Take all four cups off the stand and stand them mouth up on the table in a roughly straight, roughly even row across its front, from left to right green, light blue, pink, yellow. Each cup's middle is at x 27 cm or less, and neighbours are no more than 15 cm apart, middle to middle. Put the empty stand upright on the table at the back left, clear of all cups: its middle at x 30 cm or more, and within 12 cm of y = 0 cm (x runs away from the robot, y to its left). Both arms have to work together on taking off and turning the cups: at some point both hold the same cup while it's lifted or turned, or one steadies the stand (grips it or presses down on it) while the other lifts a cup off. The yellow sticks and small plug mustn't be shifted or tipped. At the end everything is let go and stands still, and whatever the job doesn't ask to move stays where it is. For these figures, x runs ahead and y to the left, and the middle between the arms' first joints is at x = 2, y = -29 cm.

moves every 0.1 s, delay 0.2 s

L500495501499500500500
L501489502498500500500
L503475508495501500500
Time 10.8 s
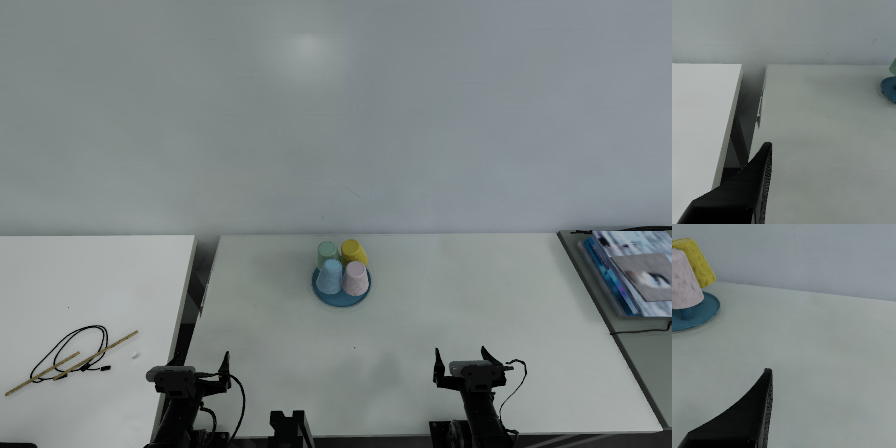C550 R574704326502534594600491501100 L425700321497539592600504501100

L504464513492501500500
L509456521491504500500
L514455527489507500500
L523458533488511500490
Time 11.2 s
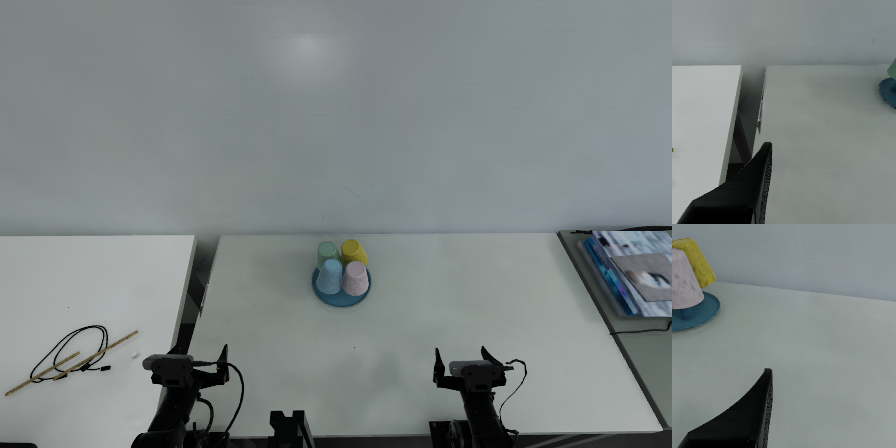C550 R574704326502534594600491501100 L425691324498545589600505500100

L530462537488514500490
L531471536490514501485
L529479534491513502489
L528484532491512502495
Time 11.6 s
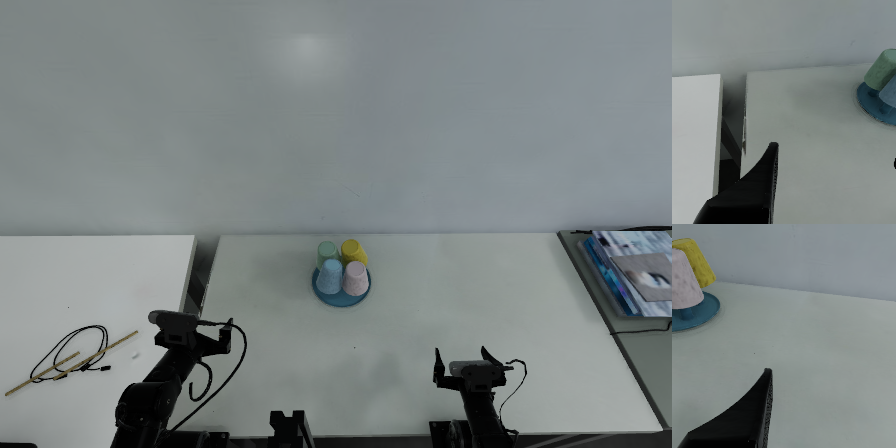C550 R574704326502534594600491501100 L432677335508556583599504487088

L520491521494508501500
L522493520494508501500
L526494524494509501500
L531493529493510501500
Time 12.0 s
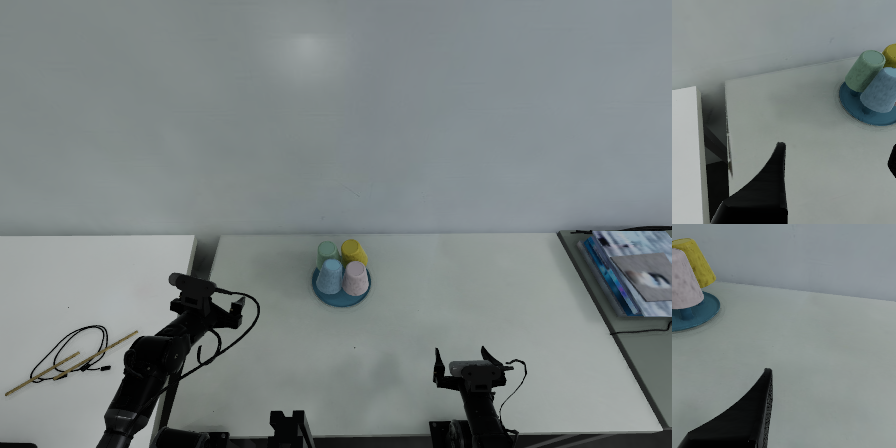C550 R574704326502534594600491501100 L440672344515563576597506476080

L524495522495508501500
L525498521495508501500
L529500523494509501500
L535500527493510501500
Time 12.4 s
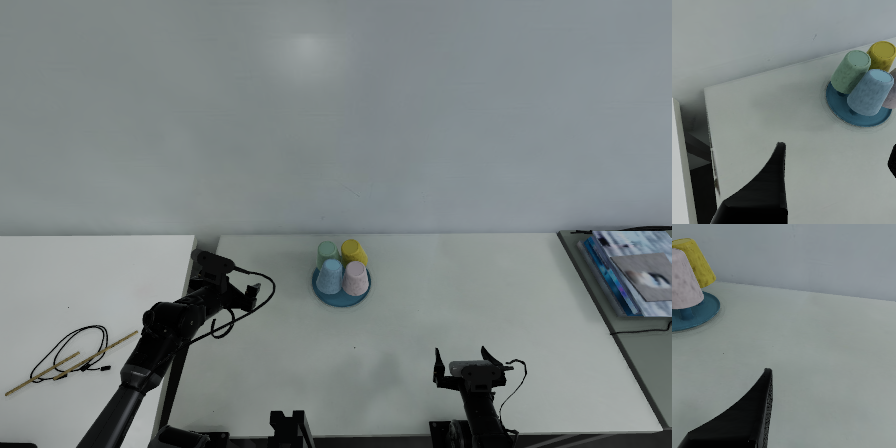C550 R574704326502534594600491501100 L448671353521569570594505466080

L529501521494509501500
L530504519495509501500
L533507520495509501500
L538508523494510501500
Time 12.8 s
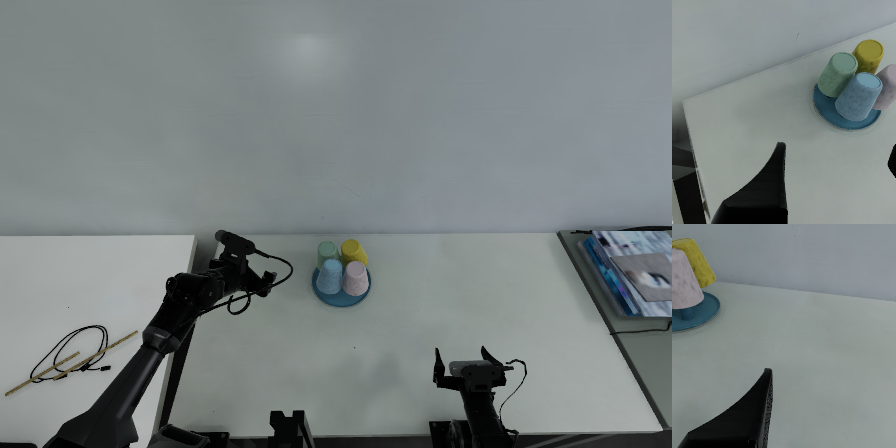C550 R574704326502534594600491501100 L456671360525573563591505458080

L531507518495508501500
L531511515495508501500
L534514515495508501500
L538518516494509501500
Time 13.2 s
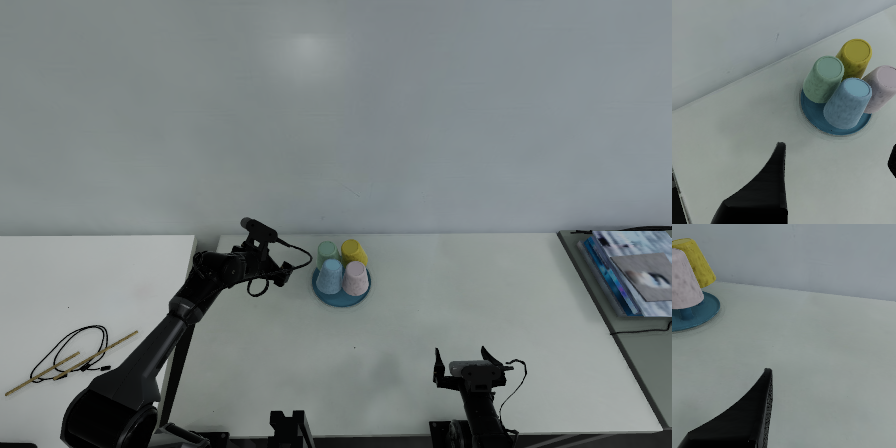C550 R574704326502534594600491501100 L466674368529578556586505449080

L530514512495507500500
L529517509495507500500
L530520509496507500500
L531521508496508501500
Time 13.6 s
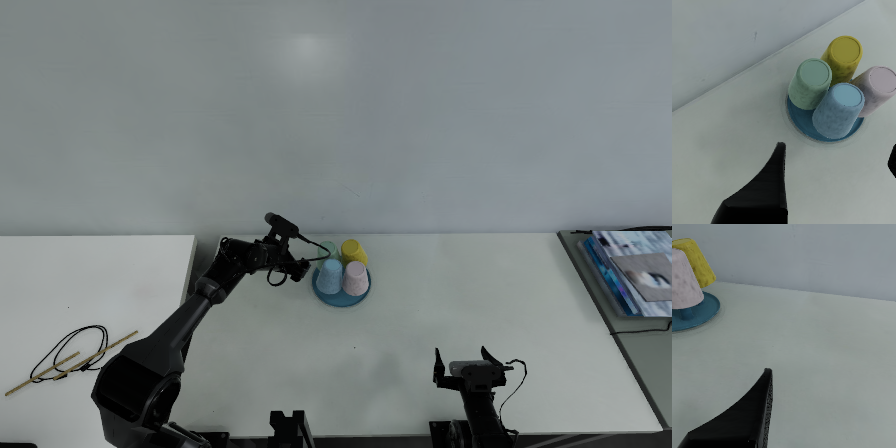C550 R574704326502534594600491501100 L476679374532581549581503442080

L528520507496507500500
L520512505498505500500
L517509503498504499500
L515508502499503499500
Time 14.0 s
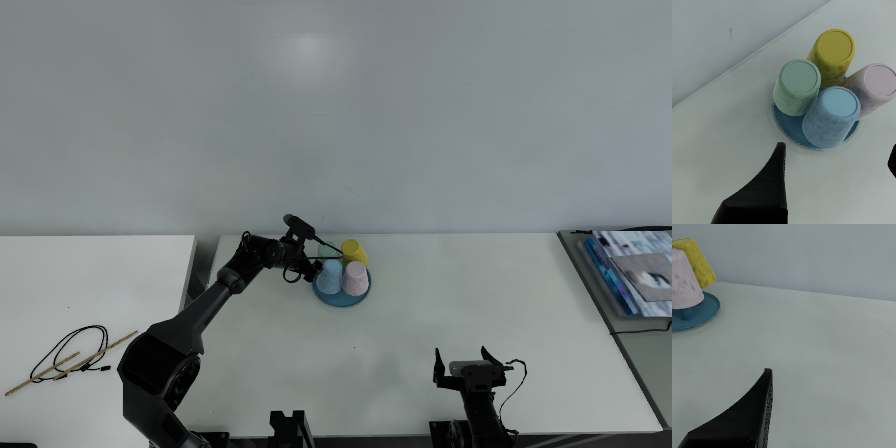C550 R574704326502534594600491501100 L483686377534584543577502436080

L515509502499503499500
L514508502
L513506503500502499500
L512504503500502499500
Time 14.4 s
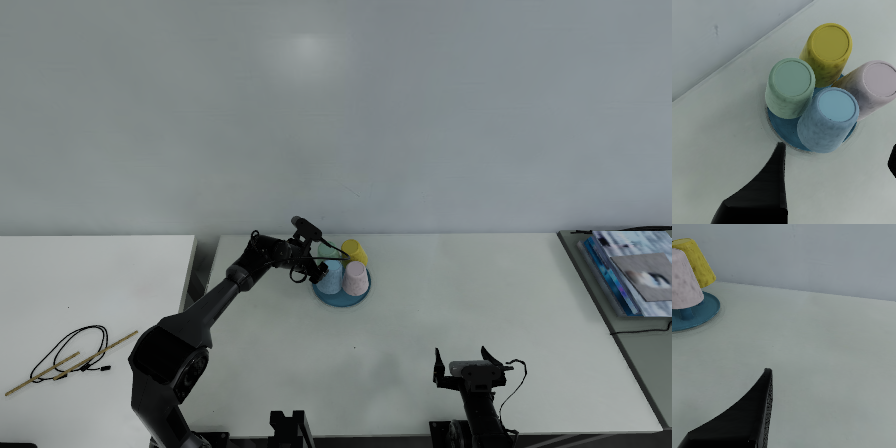C550 R574704326502534594600491501100 L487691377534585540575501433080

L512503503
L510503503
L509504502
L507501502
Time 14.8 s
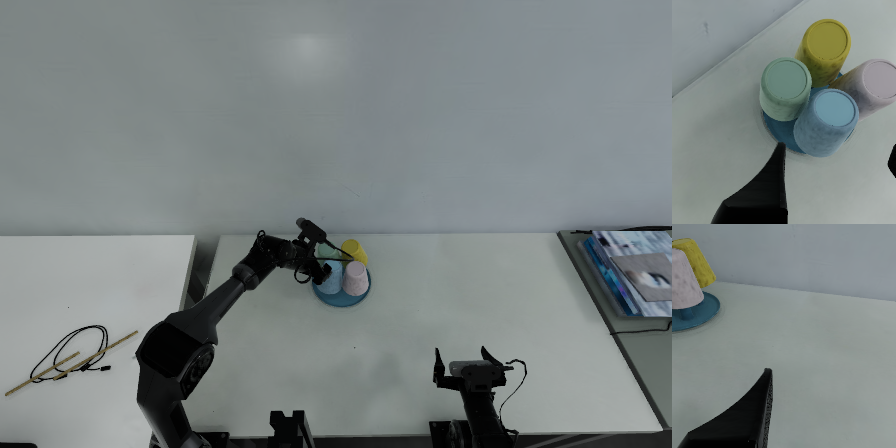C550 R574704326502534594600491501100 L489693378534586538574501432080

L506500502
L506500501
L505500501
L505500501
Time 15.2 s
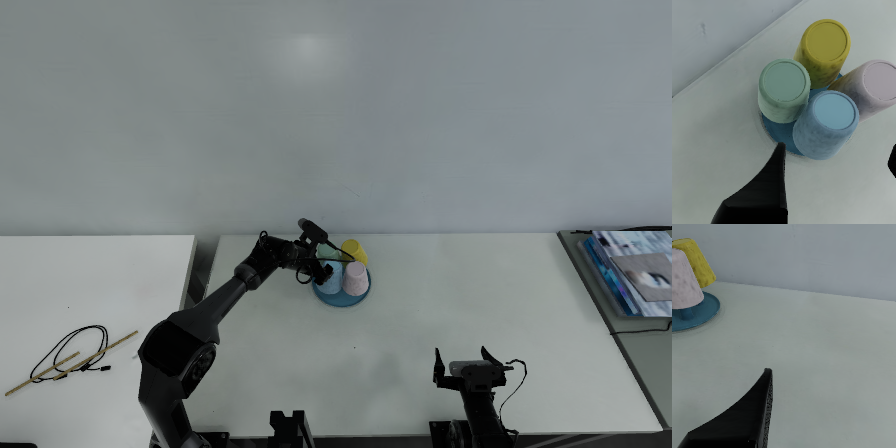C550 R574704326502534594600491501100 L490694378534586538573501432080

L505500501
L505500501
L505500501
L504499500
L503499500
L502499500
hold
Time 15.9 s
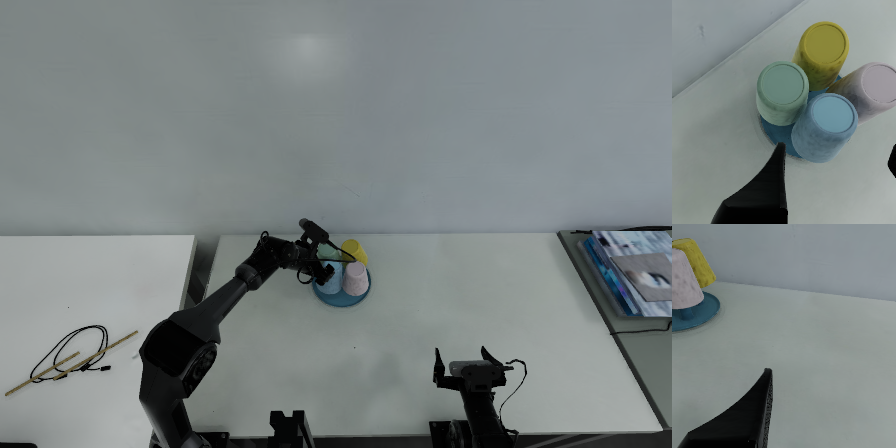C550 R574704326502534594600491501100 L491694378535585539573501432080

hold
L503501501
L506502501
L512511505500498500500
L516519508501496500500
L515527511501495501500
L512531513501495501500
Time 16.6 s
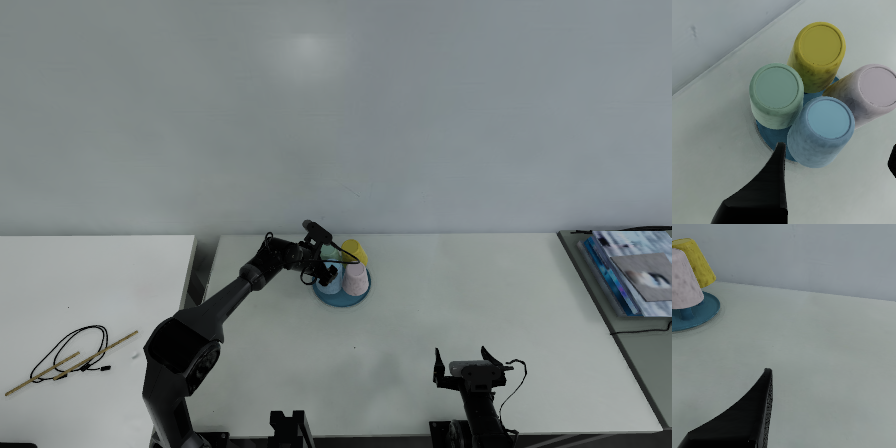C550 R574704326502534594600491501100 L493695378536585538573500432080

L508528512501496501500
L505523510501497500500
L503514507
L501507504
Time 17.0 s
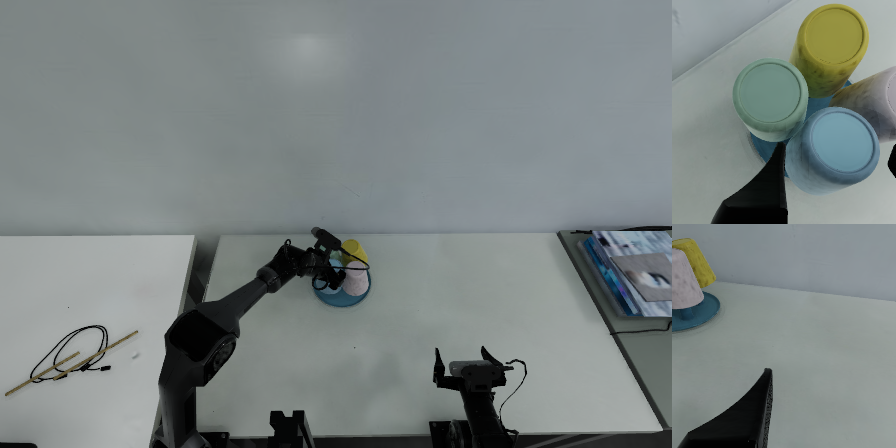C550 R574704326502534594600491501100 L498706382533586540576501435080

L499503501
hold
L499501500501500501460
L499501500501500501460
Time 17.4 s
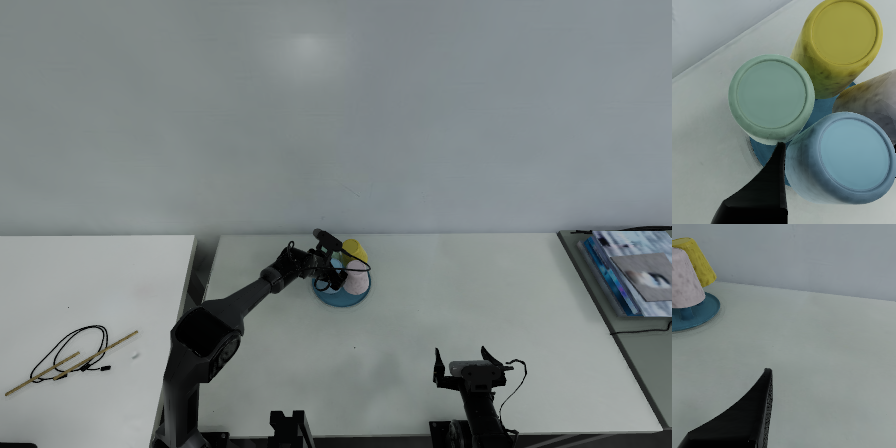C550 R574704326502534594600491501100 L499709383533585541577501436080

L499502500500500501460
L498502500500499501460
L498502500500499501460
L498502500500500501460
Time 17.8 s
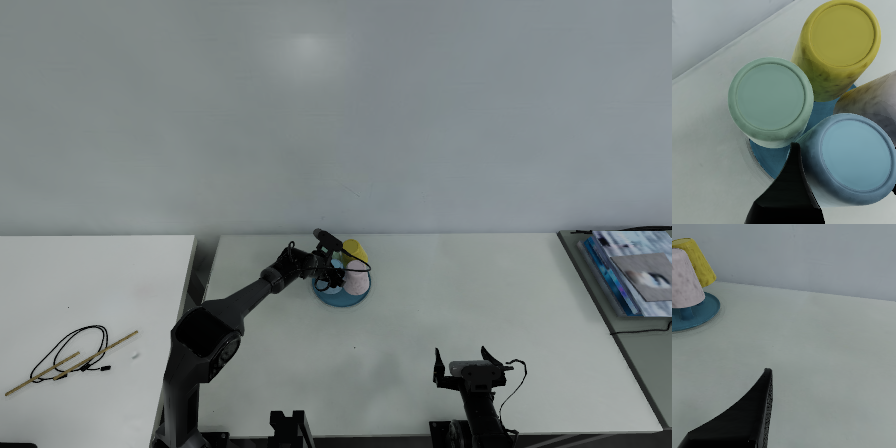C550 R574704326502534594600491501100 L499709383533585541577501436060

L498502500
L498502500
L498502500
L498502500
L498502500
L498499500
L498496500
L499482501
L500469501
L501457502
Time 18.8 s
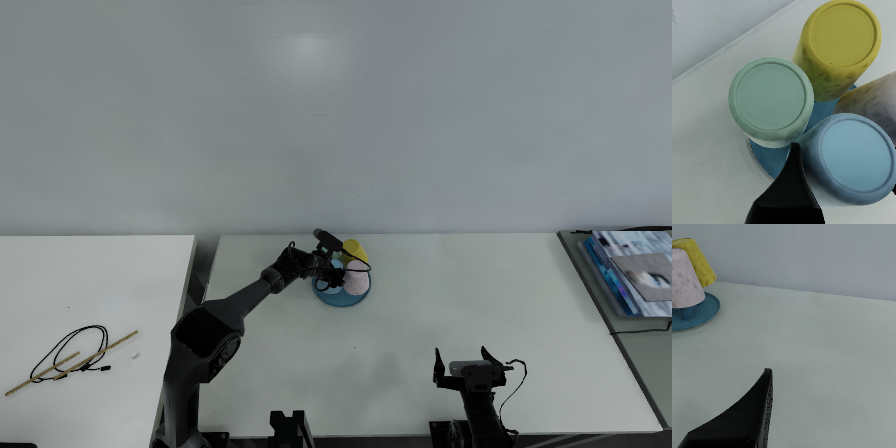C550 R574704326502534594600491501100 L499709383533585541577502436060

R500499500 L501451502
L500457501
R500497500497500500500 L499456499499498498490
R500494501495500500500 L499455498497496497490
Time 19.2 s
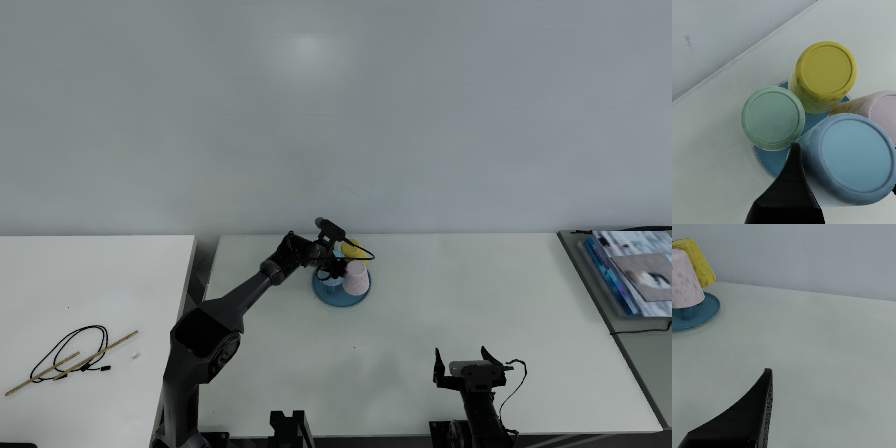C550 R574704326502534594600491501100 L500698385532585541576502435060

R500493501496500500500 L499462498497496497490
R497491502495501505500 L499465495494493492490
R494490502493501509500 L499468492490490488490
R489489503492501516500 L500472489487488485490
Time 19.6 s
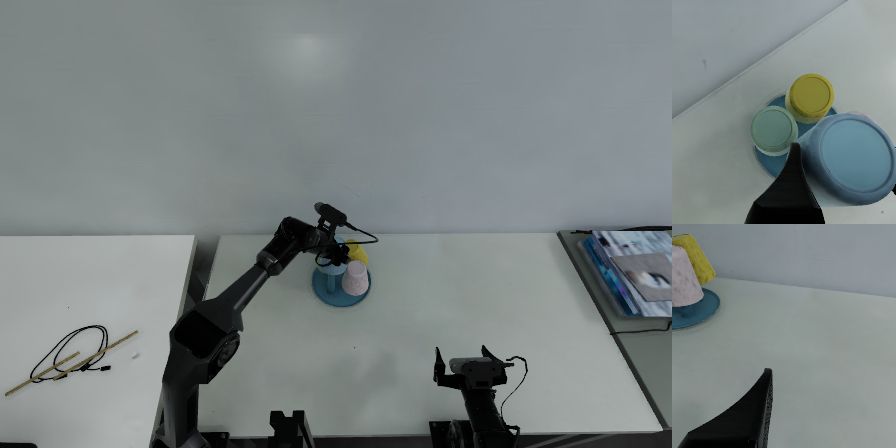C550 R574703326502538592600491501100 L502685385534585541578499437060

R486489504492502520500 L500475488487488485490
R483490505492503523500 L501482486488489486490
R481490505492503524500 L501484485489490486490
R480489505492502524500 L500487484489490487490
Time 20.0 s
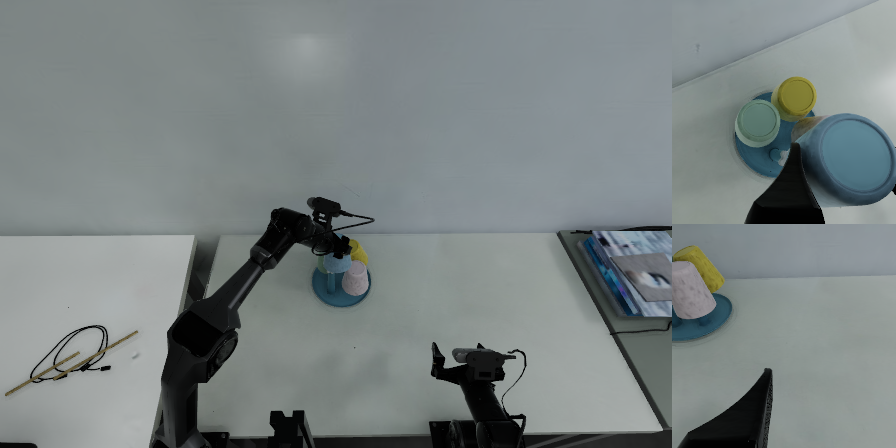C550 R571700327496546589600508500100 L502679383541584535584481449060

R479489506491502524500 L500491485488490487490
R479488506491503524500 L500492486488490487490
R479488507491503524500 L501493486488490487490
R478487508491503524500 L501491487488489487490
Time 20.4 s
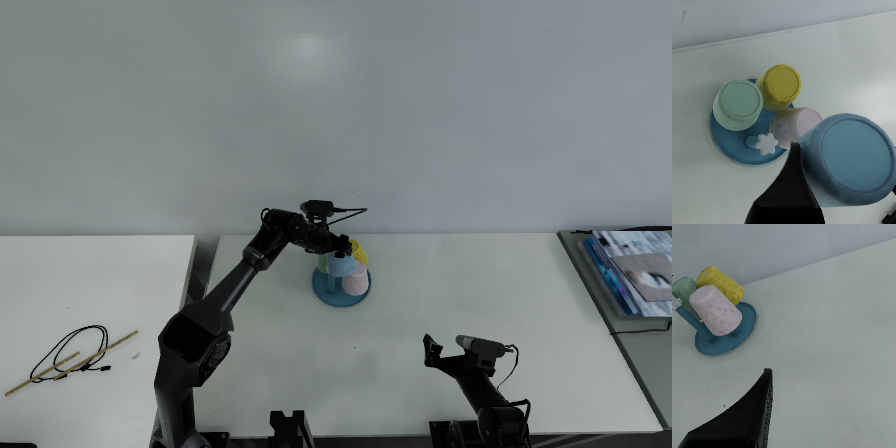C550 R564696329485552584594534495100 L503677378548582529585464461060

R478486508491503524500 L501490487489489486490
R477485509491503524500 L501490487490489486490
R477485509491503523500 L501491488490489486490
R477484510491503523500 L502490488490489486490
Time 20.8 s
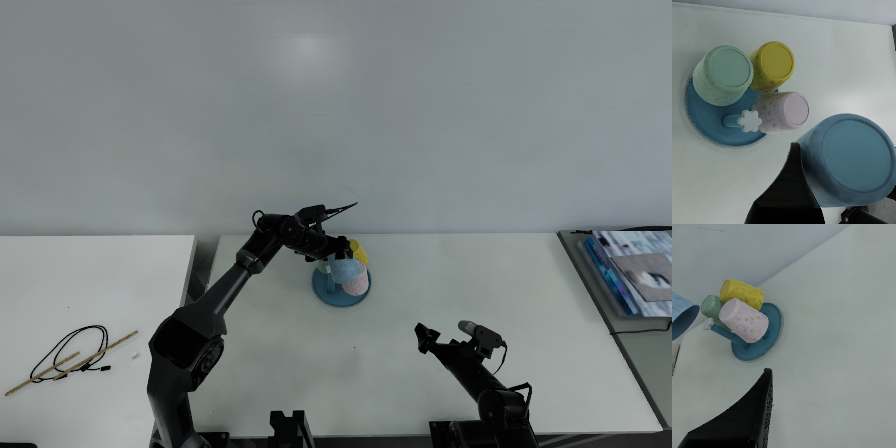C550 R557692331474555579581558486100 L504677373556580524583449477060

R477484511490503523500 L502490488490489486490
R477483512490502523500 L501490488490489486490
R477482512490502523500 L501490488490489486490
R477481513490503523500 L501490489490489486490
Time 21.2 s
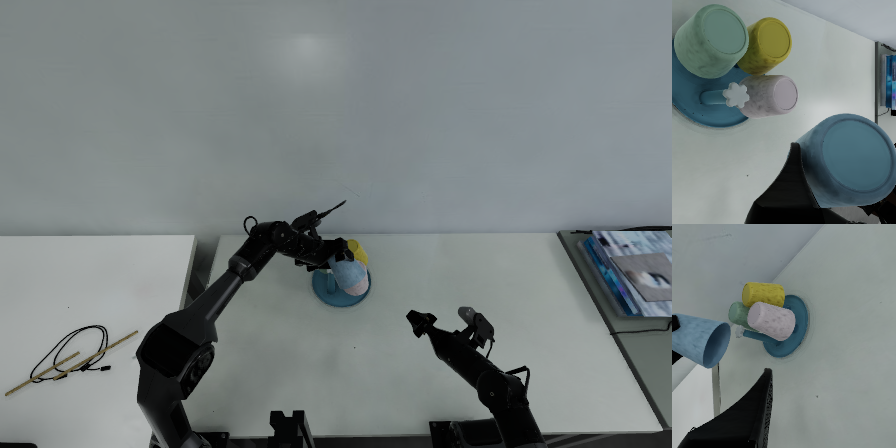C550 R550687335463555574563574476100 L505676369563574522577437493060

R478481514490503523500 L502490489490489486490
R478481515489503523500 L502490489490489486490
R477481515489502523500 L501491488490489486490
R477480516489502523500 L501491489490489486490
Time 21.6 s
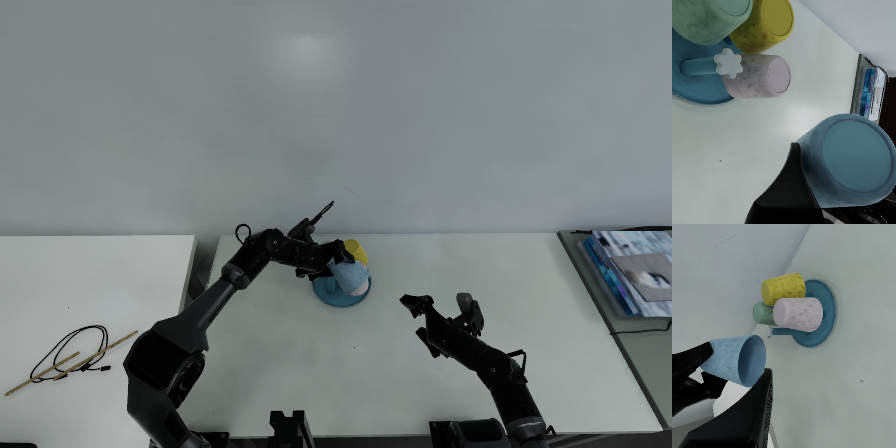C550 R543681339452553570540584465100 L506675365570568522568427510060

R478480517489502523500 L500491490490490486490
R484485511493501516500 L500491494494493490490
R486486510493501514500 L500491495494493490490
R486487510494501513500 L499491495494493491490
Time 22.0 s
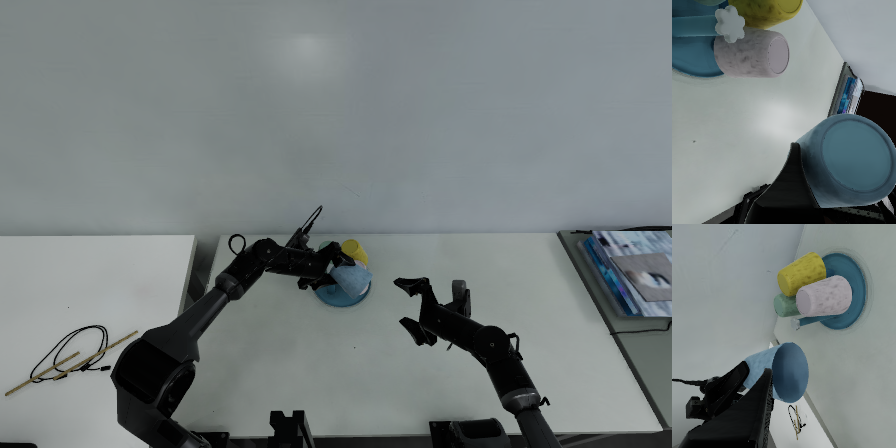C550 R538676344443548566520586454100 L507675361576561523557421524060

R486487510494501513500 L499492495493493490490
R489490507495500510500 L499492496495494492490
R491491506496500509500 L499492497495494492490
R492491506496500508500 L499492497495494492490
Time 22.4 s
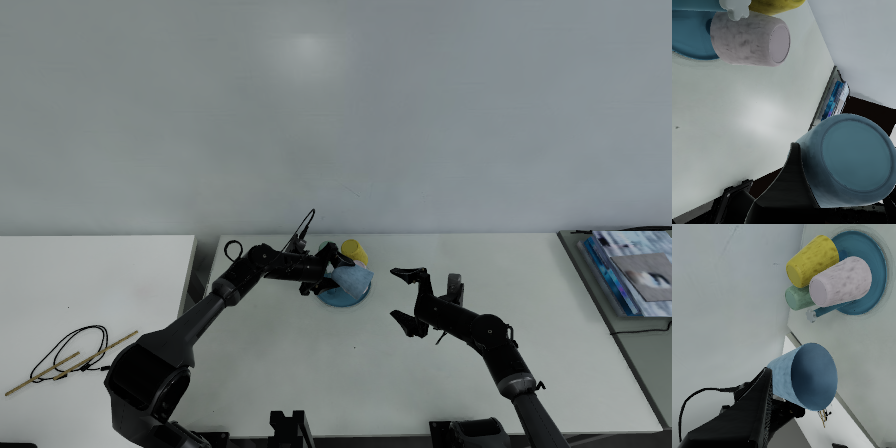C550 R533672348438544565504584447100 L507674359579556524547419535060

R492492505497499508500 L499492497494494492490
R492492505497499507500 L499493497494494492490
R493493504497499507500 L499493498495494492490
R493492504498499506500 L499493498492492489490
